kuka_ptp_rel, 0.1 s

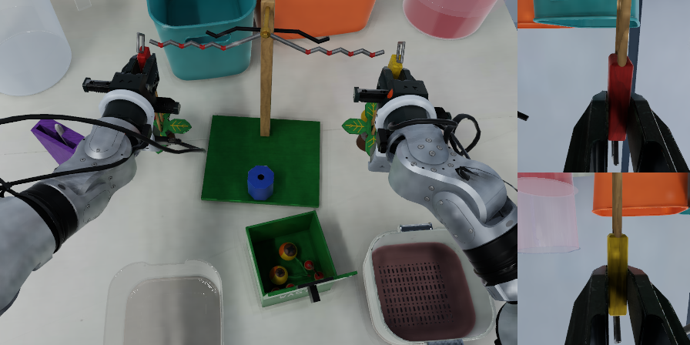R joints -68 -73 39 -1 -79 -30 45, 429 -230 235, 93 -15 -34, 16 99 -1, 12. L joints -111 41 -123 22 50 20 -18, 497 80 213, 97 -17 -20, 17 98 1, 12. Camera 80 -32 682, 45 -4 -89, -9 -100 0

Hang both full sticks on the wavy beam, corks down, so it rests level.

R: GRIP(0.0)
L: PTP_REL {A1 -1.92, A2 3.04, A3 -0.45, A4 -4.61, A5 0.91, A6 0.61, A7 -1.44}
L: GRIP(0.4)
